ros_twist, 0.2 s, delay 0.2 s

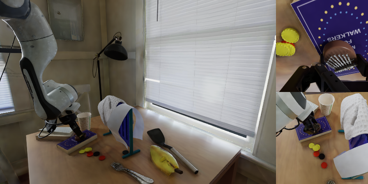R 491 250 46, 39 -5 -92, 17 99 2, 58. Camera 192 -506 481, 69 69 -24, 71 -71 -1

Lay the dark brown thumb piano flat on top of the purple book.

twist: {linear: {x: -0.001, y: 0.000, z: -0.001}, angular: {x: 0.00, y: -0.01, z: 0.00}}
gripper: {position: 0.018}
